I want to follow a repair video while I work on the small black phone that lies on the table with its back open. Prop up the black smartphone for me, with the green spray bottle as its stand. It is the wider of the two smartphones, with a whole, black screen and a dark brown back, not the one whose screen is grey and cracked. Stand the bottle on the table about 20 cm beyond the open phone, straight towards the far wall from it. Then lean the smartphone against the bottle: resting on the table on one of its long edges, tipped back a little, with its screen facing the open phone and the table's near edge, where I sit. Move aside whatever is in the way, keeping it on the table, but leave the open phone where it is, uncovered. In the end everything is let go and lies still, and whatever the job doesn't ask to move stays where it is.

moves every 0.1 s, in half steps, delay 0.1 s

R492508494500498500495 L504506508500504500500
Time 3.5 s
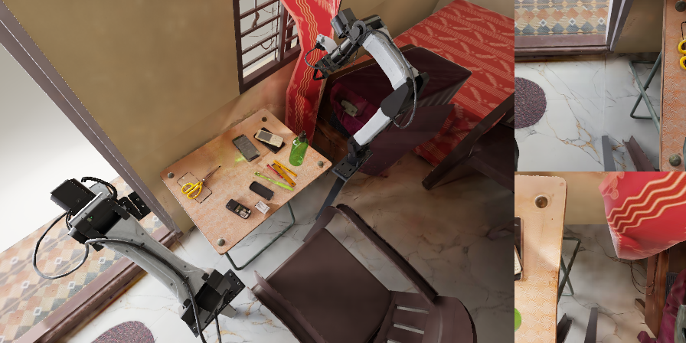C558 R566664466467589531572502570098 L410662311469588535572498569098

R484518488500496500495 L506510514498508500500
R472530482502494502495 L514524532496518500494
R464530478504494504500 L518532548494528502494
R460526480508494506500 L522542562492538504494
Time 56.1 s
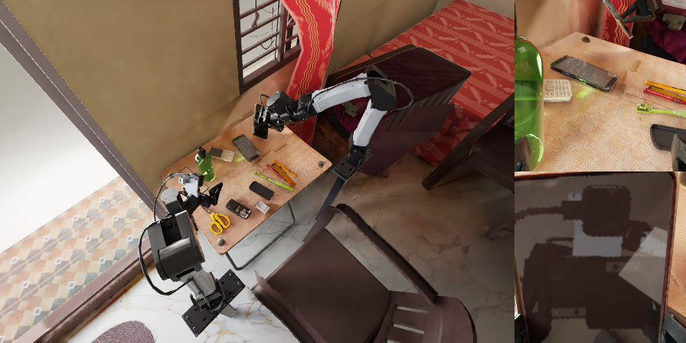C558 R505706439440567544578562510077 L461705369550516585586479453082

R496496502 L552516532480486460500
R496496500 L548524540476482458500
R496496502 L542524542476482460500
R496496502 L544516552478484462493
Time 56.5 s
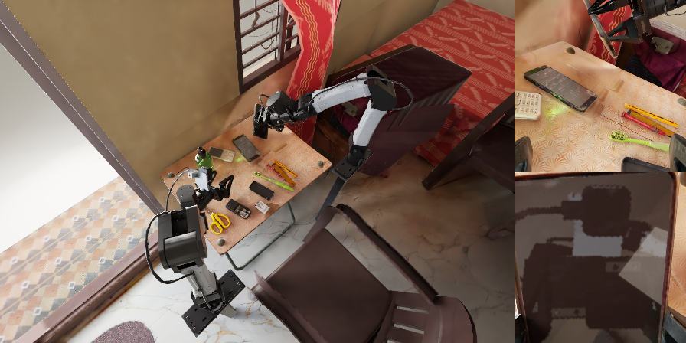C558 R505706439440567544578562510077 L471705374552512585582464455082

R496496502 L540508562482482462493
R496496500 L532510562482482466500
R496496500 L532516566482482468500
R496498500 L528518572480482468500
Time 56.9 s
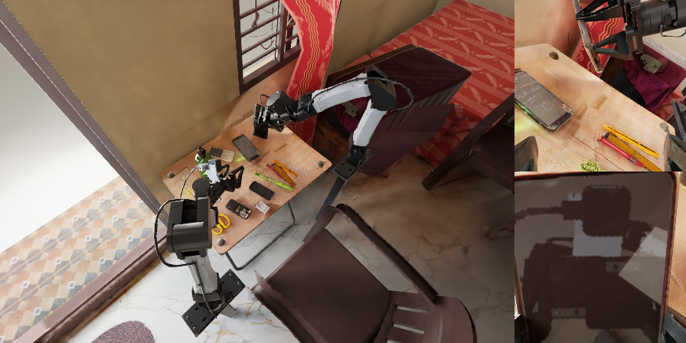C558 R505706439440567544578562510077 L482703383552506585575449458075

R498498502 L524520574482484472500
R498498500 L522524578480486474495
R498498500 L520528580480486476495
R498498502 L518530578480486478500
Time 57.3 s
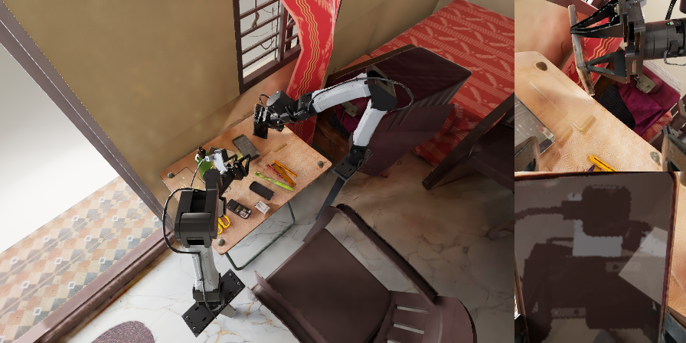C558 R505706439440567544578562510077 L487700394550501587570441460072

L510540556478488484500
L506548546474490486500
R496498500 L504552544474490488500
L506550546476490488500
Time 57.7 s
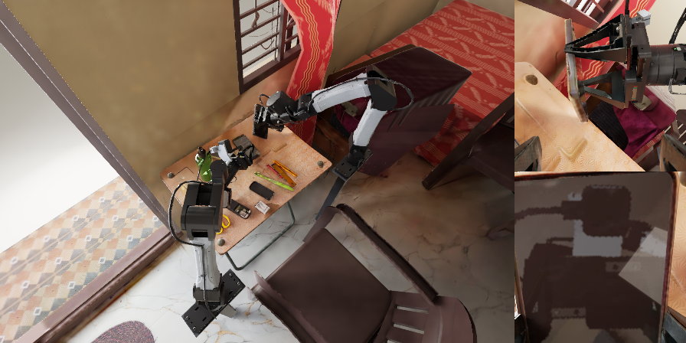C558 R505706439440567544578562510077 L490698402548497587566435461071

L508554538476492490500
R498498500 L506556530476492492500
R498498502 L500554526476492494500
L498552524478492494500
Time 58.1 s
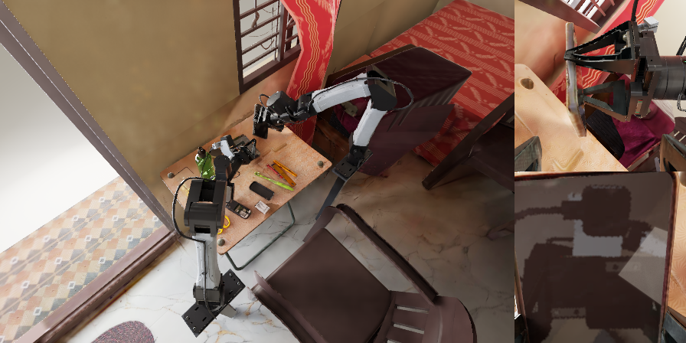C558 R505706439440567544578562510077 L493698408547496588563432463071

L500552524478494494500
L502554524478494496500
L504554524478494496500
L500554518480494496500
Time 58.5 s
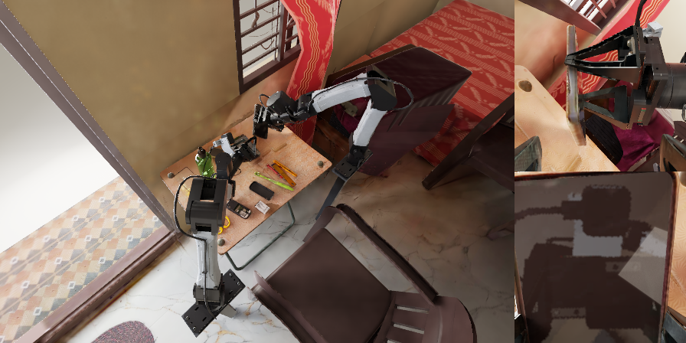C558 R505706439440567544578562510077 L493698410547496588562430464071

L498554514480494498500
L494556510480494498500
L494552508480494500500
L494550508482494500500
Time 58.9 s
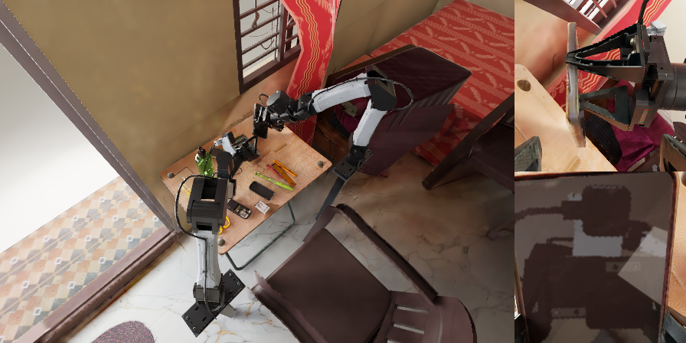C558 R505705439440567544577563510077 L494698411547496588561429465071

L494550508482494500500
L494550508482494500500
L494550508482494500500
L494550508482494500500
L494550508482494500500
L494550508482494500500
L496546506484494500500
L498532504488496500500
L500516502494498500500
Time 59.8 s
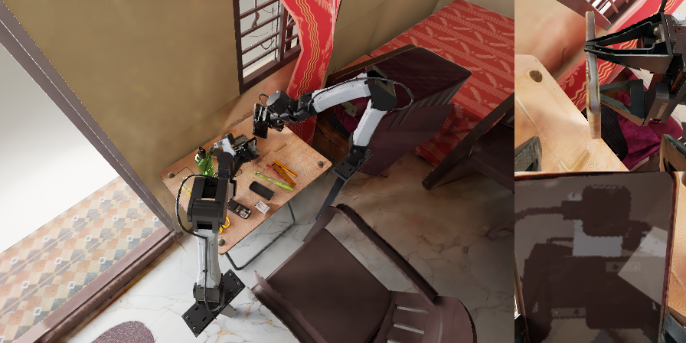C558 R505705439440567544577563510077 L493704412545502589562427471071

L500504500
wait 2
L504502506
L506502512
L514502526
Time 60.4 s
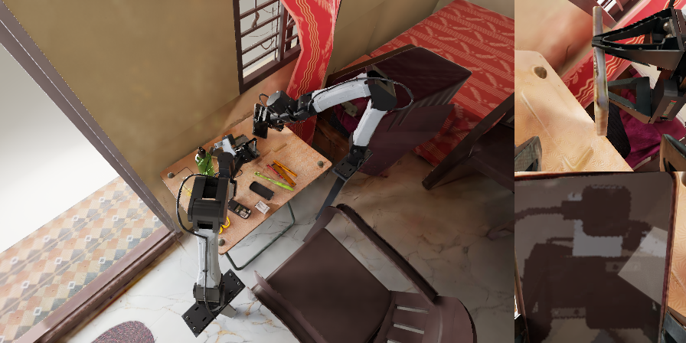C558 R505705439440567544577563510077 L493704413544503590562427471071

L518504536
L524506544
L524510544
L516512532
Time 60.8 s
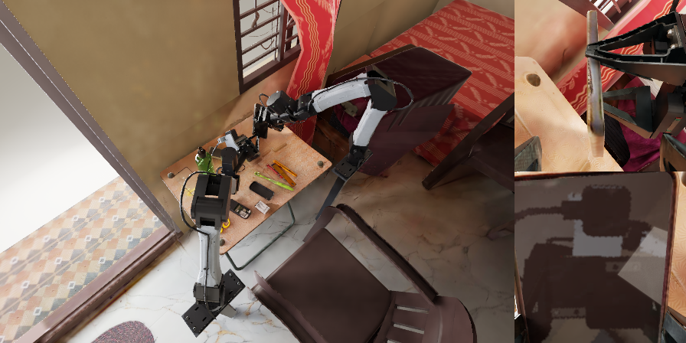C558 R505705439440567544577563510077 L497703420545501589562427470071

L512514528
L510514526
L512510528
L510508518
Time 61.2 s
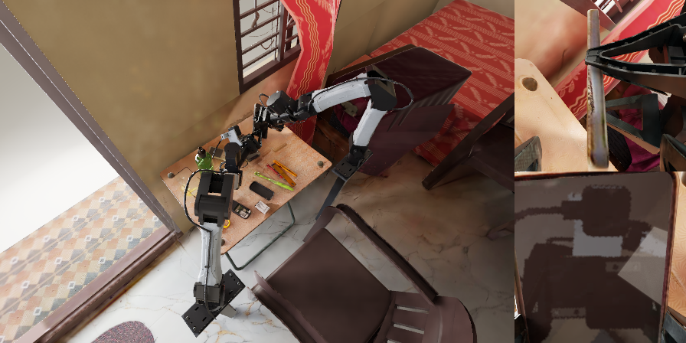C558 R505705439440567544577563510077 L499704424544502590562427471071

L508508514
L506508512
L506508516
L508510516
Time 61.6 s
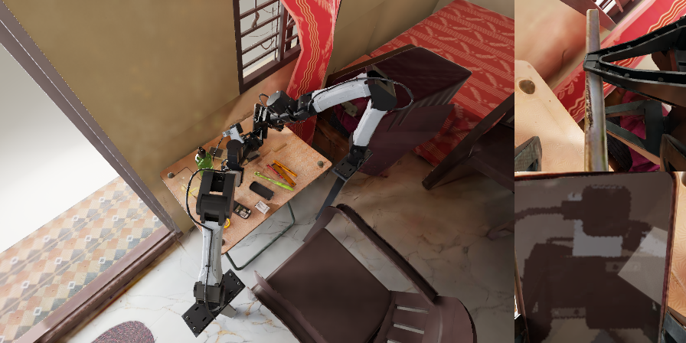C558 R505705439440567544577563510077 L500704427544502590562427471071

L510508516
L508508514
L506508508
L502508504
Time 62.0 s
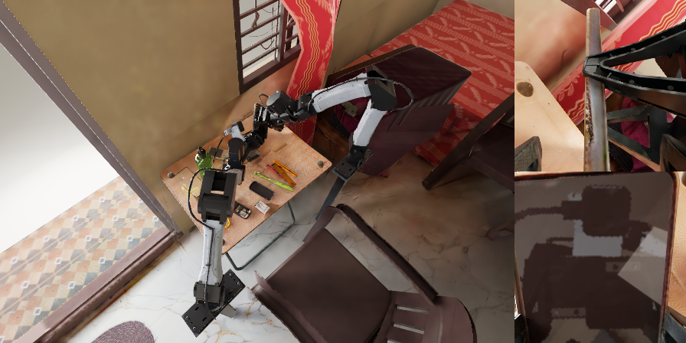C558 R505705439440567544577563510077 L501704429544502590562427471071

L500508502498500500460
L500508502498500498460
L500506502498500498460
L500506502498500500469
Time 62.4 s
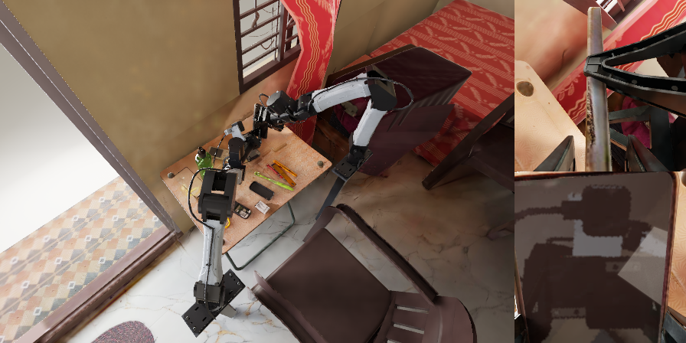C558 R505705439440567544577563510077 L502704429544503590562427472027

L502504502500500500478
L500504502500500500490
L500502502500500500490
L500502502500500500490
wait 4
R498500498500500500522
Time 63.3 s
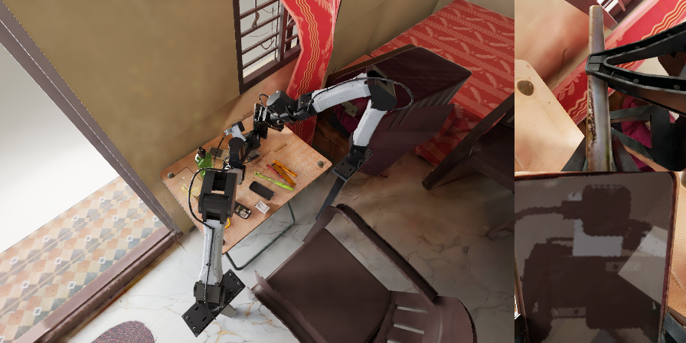C558 R505705439440567544577562510077 L502705429544503590562427472011

R498500498498500502522
R500500498498500502520
R504508498 L500488498
R504508498 L500486498
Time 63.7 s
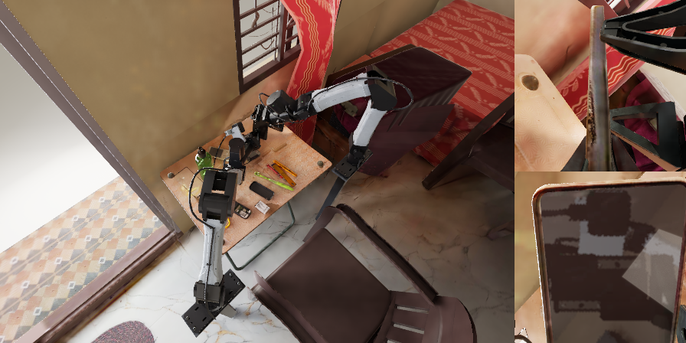C558 R504704439439566544577563510097 L502707429544505590562426474011

R504508496 L500486498
R512498490 L500486498
R522490484 L500486498
R544470480500498494500 L496486488502502504490
R564452476500494492500 L490486476502504508490
R582444486504490486500 L482488452498508514490
R596456501504486476500 L478472434500510520490
R592484505504484466500 L474438438508512518490
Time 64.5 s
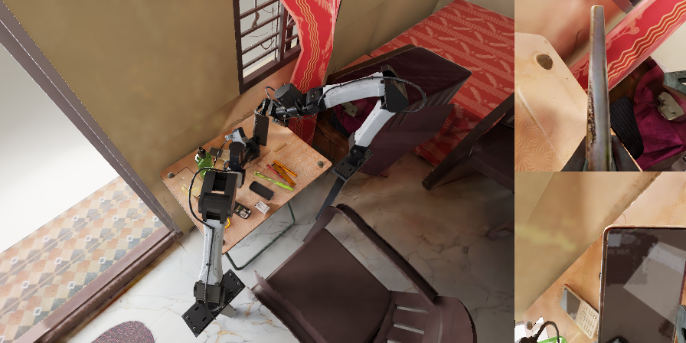C558 R511691437435562543573566515097 L501717423546517587565427480011

R588500515504482462500 L468408438516514520490
R586508517504478460500 L468406430518516524490
R586506519504476458500 L468422416514518526490
R586500519506474460500 L471438412510520528490
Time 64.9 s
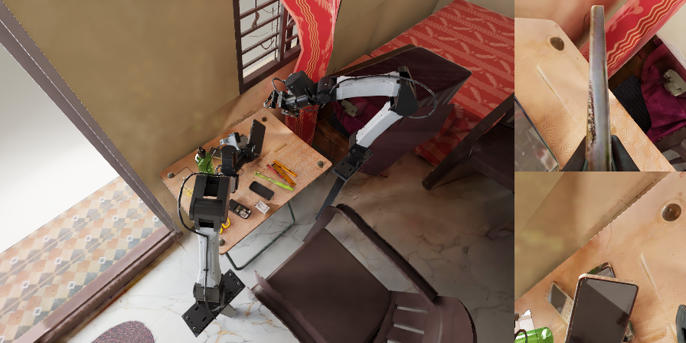C558 R520686442439568542579557522097 L495711412548522585571434477011

R582496514506472462500 L473450410506520530490
R584498512504472462500 L471456408504520530490
R584500512502472460500 L471460406504520530490
R584498510502470460500 L471462406504522530490
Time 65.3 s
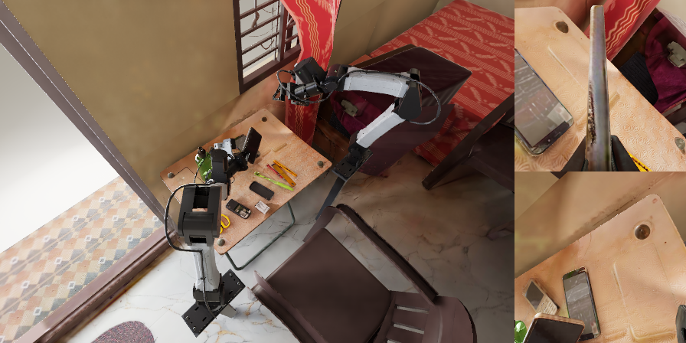C558 R529680449443572541582547533097 L489709399550531581578443474011

R584500508502470462500 L471466406502522530490
R586498507502470462500 L471472404500524530490
R586498505500470462500 L469478404500524528490
R580498502500470464500 L469484408500526526490
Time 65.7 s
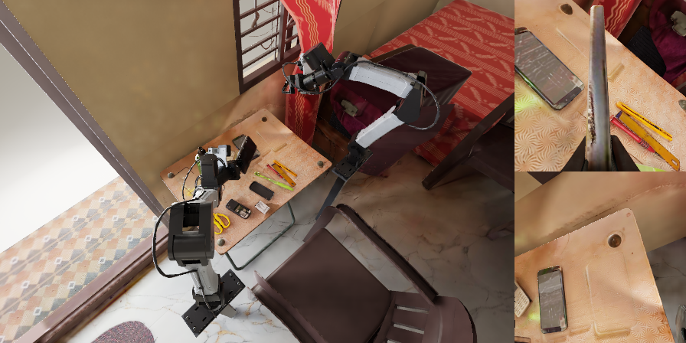C558 R539675455448576539583535543097 L483706386551540576583453469011

R582496502498468462500 L458494416500528522490
R584498502498468460500 L448500424502534520490
R576504500496470462500 L452502436502532516490
R572512496494470464500 L450502448506536510490
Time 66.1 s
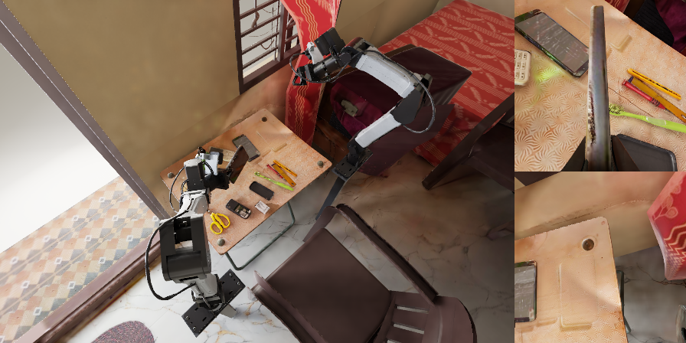C558 R549668461454579541582521553097 L472709376552549570585462464011

R568516494490470464500 L452494464512542504490
R566512494490472466500 L448488478516544500490
R548514486488478472500 L466494482512536496490
R542518480488480476500 L484498474508534494490
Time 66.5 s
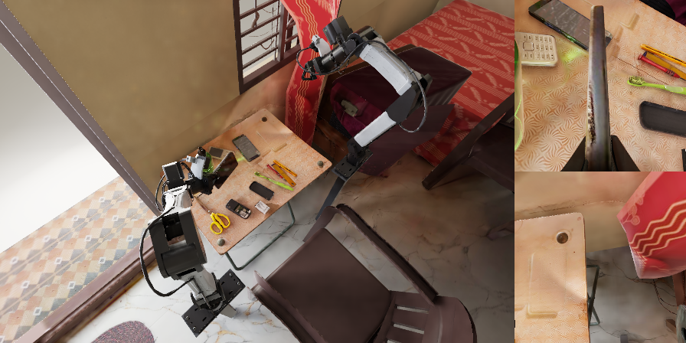C558 R557664466459582540579510561097 L459710375557550565582467454011

R538520480486482478500 L494494472508534492490
R540518484486486480500 L492490478508532490490
R534518484486486482500 L488488480508526488490
R528520480486488484500 L492486478506522488490
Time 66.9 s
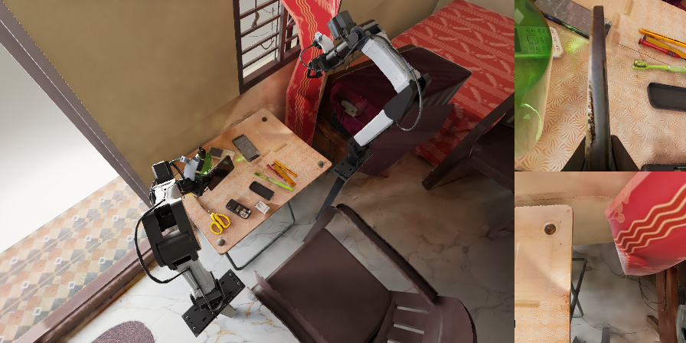C558 R561663467463584539576504565097 L454712374563550559577470444011

R524522478484490486500 L504484478504520486490
R522522478484492488500 L506482480504518484490
R522522478484492488500 L506482480504516484490
R522520478486492490500 L504482482504514482490
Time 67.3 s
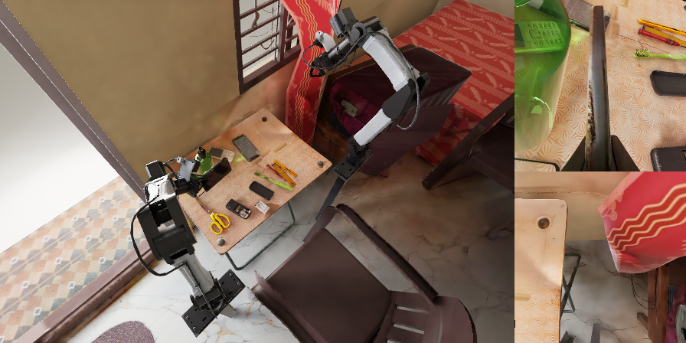C558 R564662468464585538574501568097 L452714373566551556574471439011

R522520480486492490500 L502480482504512482490
R518522478484494490500 L506478484504510482490
R514522476484496492500 L512476484504508482490
R510524474484496492500 L516474486502508482490
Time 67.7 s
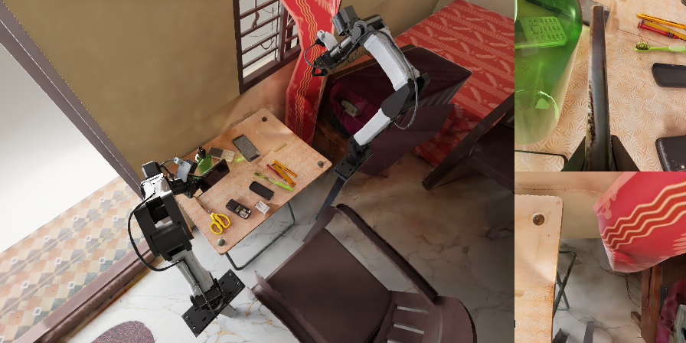C558 R565661469465586538572499569097 L450715373567551554573471437011

R510526474484498494500 L518474486502506482490
R510526476484498494500 L518474488502506482490
R510524476484498494500 L518476488502504480490
R510524476484498494500 L518474488502504480490
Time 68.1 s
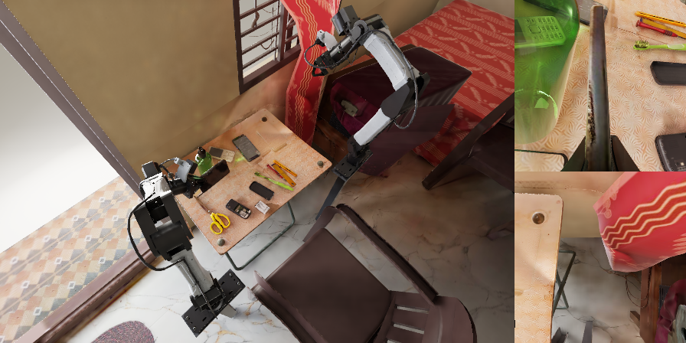C558 R565661469465586538572498570097 L450714372567551554572472436011

R510524476484498494500 L518474488502504480490
R510524476484500494500 L518476488502504480490
R510524476484500494500 L518476488502504480490
R510524476482500494500 L518476488502504480490
R510524476482500494500 L518476488502504482490
R510524476484500494500 L518476488502504482490
R510526476484500494500 L516478488502504482490
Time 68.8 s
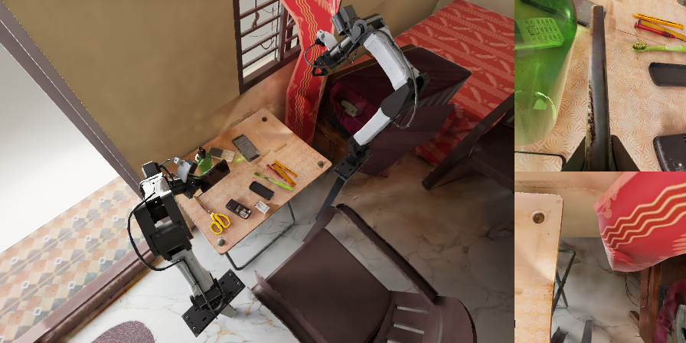C558 R565661469465586538572498570097 L450714372568550554571471436011

R510526474484500496500 L514478490502504484490
R510526476484500496500 L514478490502504484490
R510526474484500494500 L512480490502504484490
R510526474484500494500 L512480492502502486490
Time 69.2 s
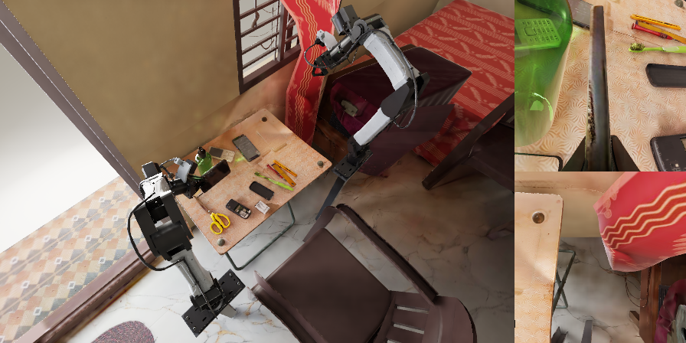C558 R565661469465586538572498570097 L450714372569549553571470436011

R510526474484500496500 L512480492502502486490
R510526476484500496500 L512480492502502486490
R510526476484500494500 L512480492502502486490
R510526474484500494500 L512480492502502486490
R510526474484500496500 L512480492502502486490
R510526476484500494500 L512480492502502486490
R510526476484500494500 L510482492502502486490
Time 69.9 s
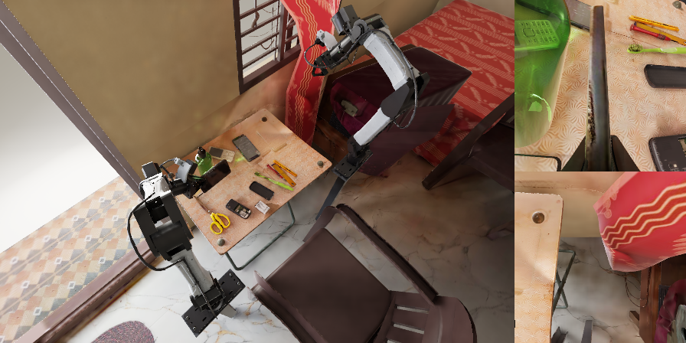C558 R565661469465586538572498570097 L451713372570548553570470436011

R510526474484500496500 L508486494500502490490
R510526474484500496500 L506490494500502494490
R510526474484500496500 L506492496
R510526474484500494500 L504494498
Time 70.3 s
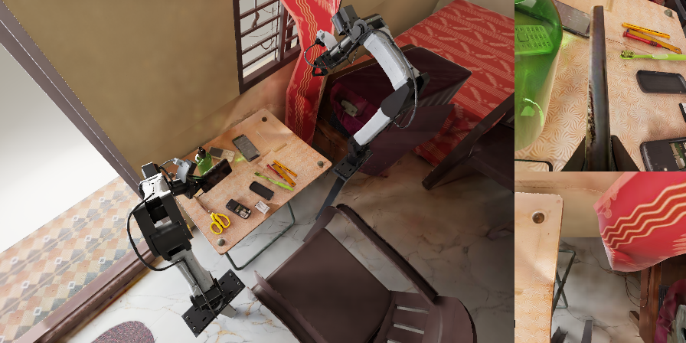C558 R565661469465586538572498570097 L451712371572545553569467435011

R510526476484500494500 L502494500
R510524476484500496500 L502494500
R508524478486500496500 L502494500
R508524480486500496500 L502494500
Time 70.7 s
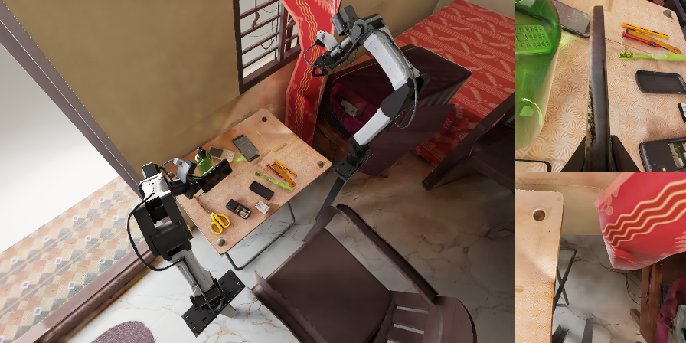C558 R565661468466587537571499570097 L451712371572545553569467435011

R508524480486500496500 L502494500
R508522480486500496500 L502494500
R508522480486500496500 L502494500
R510522480486500496500 L500496502
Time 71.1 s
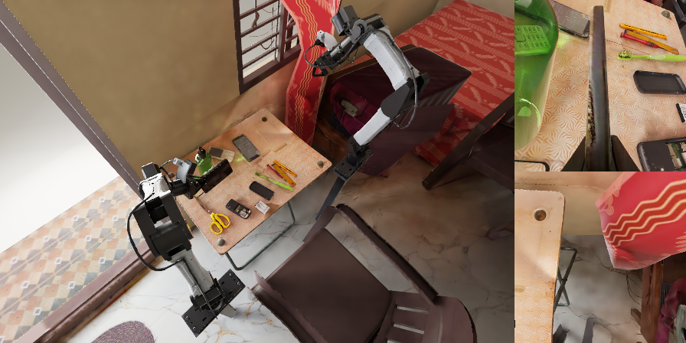C558 R565661468465587536571499570097 L452712371572545553568466435011

R510522482488500496500 L500496502
R508522482488500496500 L500496502
R508522482488500496500 L500496502
R508522482488500496500 L500496502
R508522482488500496500 L498500506
R508522482488500496500 L494504510
R508522482488500496500 L490516518
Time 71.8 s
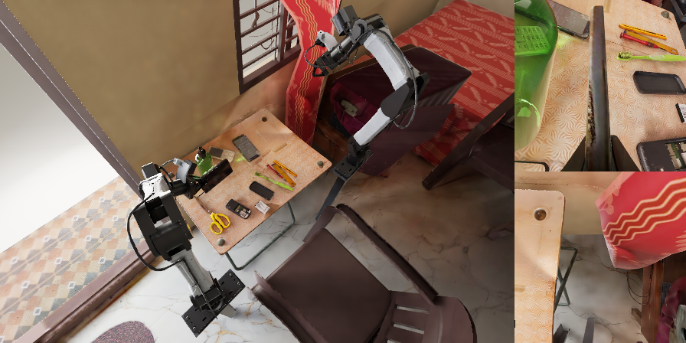C558 R565662468466587536572499570097 L452712371572545553568466435011

R508520482488500496500 L486530522
R506512486492500496500 L486548522
R504506492 L486554522
R502504494 L488540516
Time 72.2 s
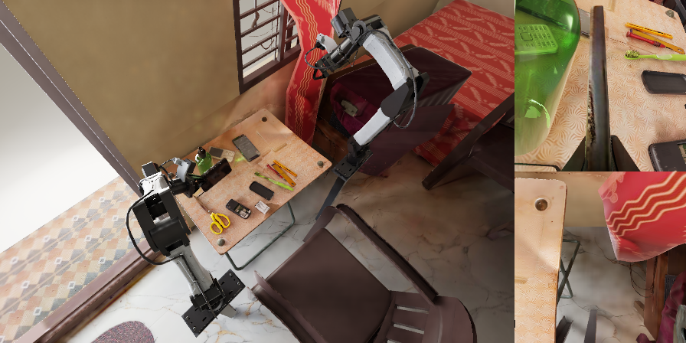C558 R566664466467589532571501570097 L450717374573544552568465435011

R500502496 L490534514
R500502496 L490532512
R500502496 L492528510
L492532506
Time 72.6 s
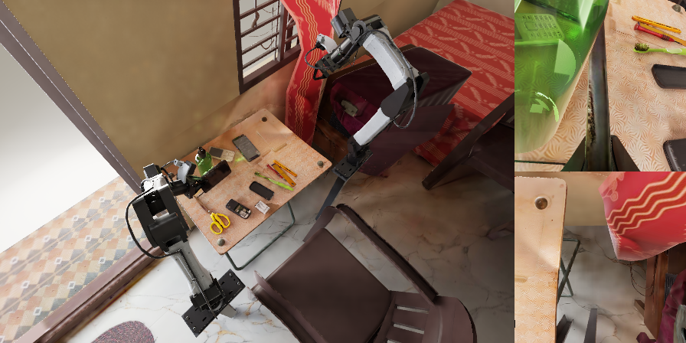C558 R566664466467589532571501570097 L449721375573544552568466435011

L494530504
L496532504
L496528502
L496532500
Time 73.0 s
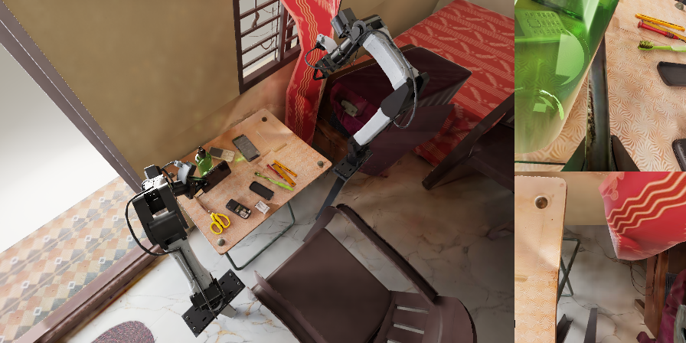C558 R566664466467589532571501570097 L449722376573543553567467434011

L496536498
L496536498
L496538496
L496538496494498502490
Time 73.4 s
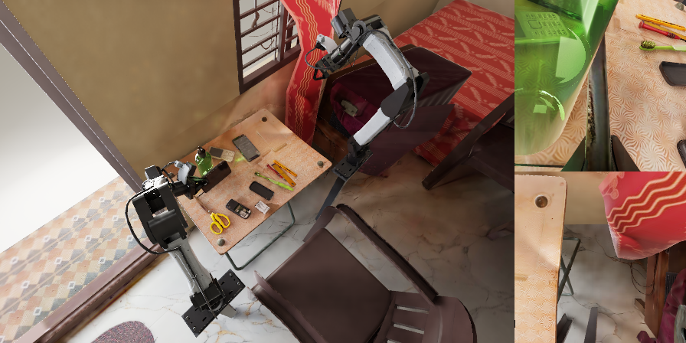C558 R567664466468589531572501570097 L449723376573542553567468433011

L496536494494496502490
L498534494494496502490
L498530494494496502490
L498526494492498502490
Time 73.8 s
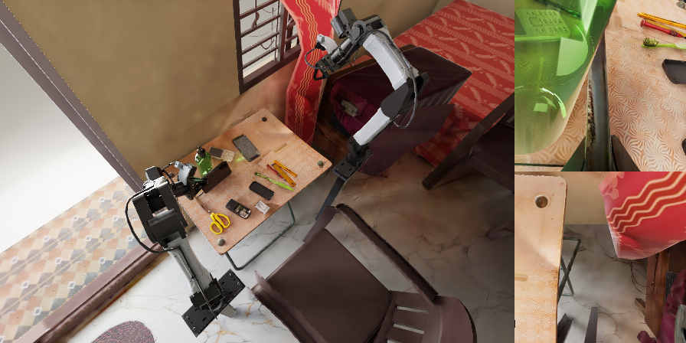C558 R567664466468589531572502570097 L449724377573542553567468433011

L498526494492498502490
L498526492492498502490
L498524492492498502490
L498524492492498502490
L498524494492498502490
L498524494492498502490
L498524492492498502490
L498524494492498502490
L498524494492498502490
L498524494492498502490
L498524494492498502490
L496524494492498502490
L498522494492498502490
L496520494494498502490
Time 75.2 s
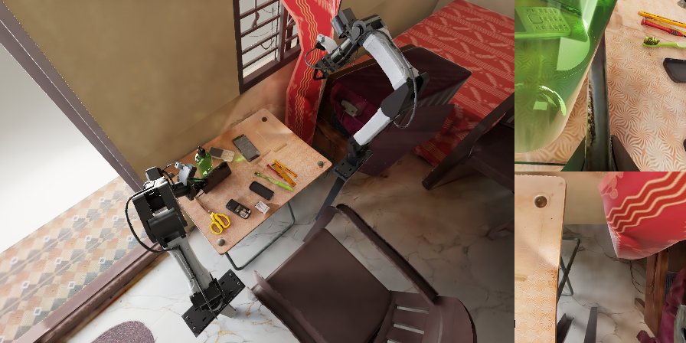C558 R567664466468589532572501570097 L449725376573542553567468433011

L498520494494498502490
L498520494494498502490
L498520494494498502490
L498520494494498502490
L498520494494498502490
L498520494494498502490
L498518494494498502490
L498512494494498502490
L498504494494498504490
L498506494494498504524
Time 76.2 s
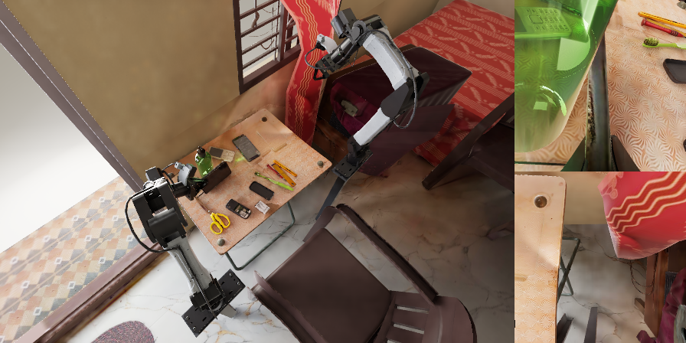C558 R567664466468589532572501570097 L449725376574542554567468433011

L498506494494498504524
L498504494494498504519
L498502496494498502500
hold
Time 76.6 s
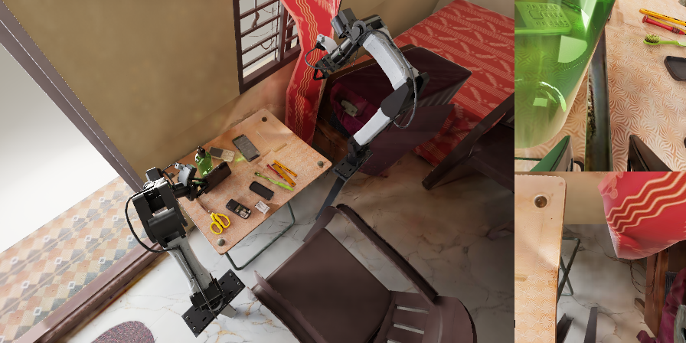C558 R567664466468589532572501570097 L449726376573543553567467434034

hold
L494494494
L490490492
L478478486
L468464484
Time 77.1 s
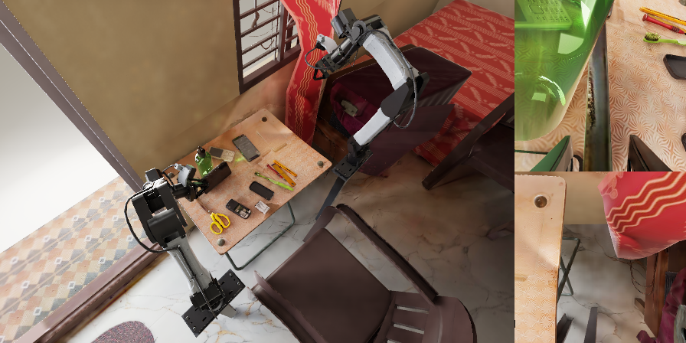C558 R567664466468589532572501570097 L448726375573543553568464436034

L456444480
L452430474502502506500
L454414462
L458402454
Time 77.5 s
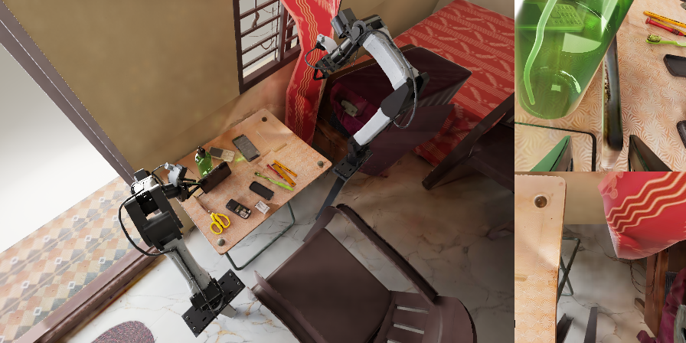C558 R567664466468589532572501570097 L439720372571544555570466437034

L466394448500506502500
L472388446500506502500
L488402454500506502500
L498416460500508502500
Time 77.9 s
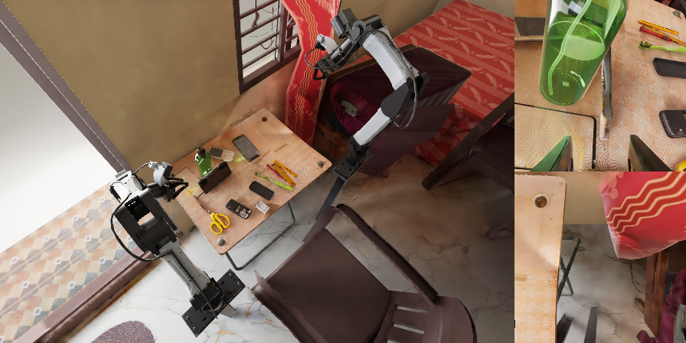C558 R567664466468589532572501570097 L430708367571544555570466437034

L510438472500508502500
L512454480500506502500
L512464486
L508468490
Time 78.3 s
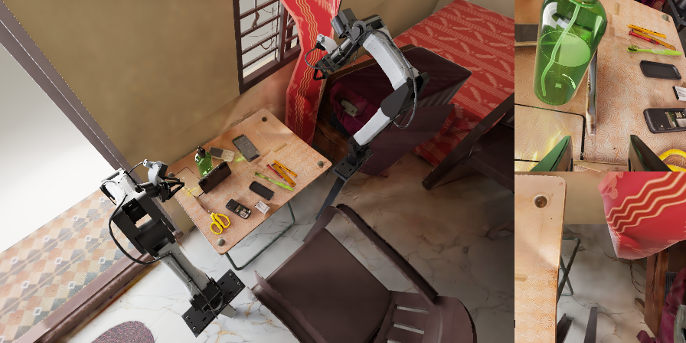C558 R567664466468589532572501570097 L430704364573543553568464436034

L508468492502502506500
L506468492504502506500
L506468494504502506500
L506468494504502506500
L506468494504502506500
L506468494504502506500
L506468494504502506500
